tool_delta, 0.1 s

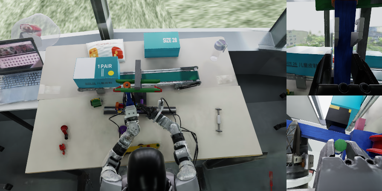R -40 952 415, -84 -18 52, -5 96 26, 17. L -84 852 435, -18 -28 94, 98 0 19, 24. Camera 1063, -1 90 45, 100 2 0

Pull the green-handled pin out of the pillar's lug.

R506500493500500501483 L500500500500500500476
